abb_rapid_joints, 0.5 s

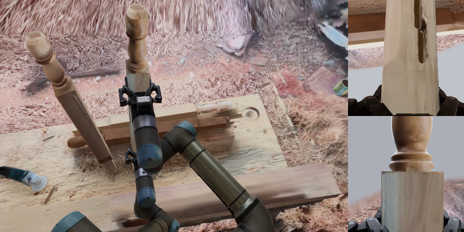R joints 123 -63 54 -174 -121 -172, 683 59 719, 100 2 5, 2 -99 -15, 77. L joints 42 -62 115 -211 -42 -7, 676 126 265, 97 6 -25, -2 99 15, 77. Camera 0 -1 1483, 55 -4 -83, -16 -99 -5
T_ROB_R: MoveAbsJ [122.5,-62.7,53.8,-174.5,-121.1,-172.5], vmax, fine, tool0;
T_ROB_R: g_MoveTo 76.5;
T_ROB_L: MoveAbsJ [42.4,-62.4,114.8,-210.9,-41.7,-7.3], vmax, fine, tool0;
T_ROB_L: g_MoveTo 76.5;

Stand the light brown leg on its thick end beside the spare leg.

T_ROB_R: MoveAbsJ [127.5,-52.7,40.9,-172.1,-123.5,-179.5], vmax, fine, tool0;
T_ROB_R: g_MoveTo 36.8;
T_ROB_L: MoveAbsJ [45.2,-59.6,115.6,-215.5,-43.3,-13.3], vmax, fine, tool0;
T_ROB_L: g_MoveTo 36.4;
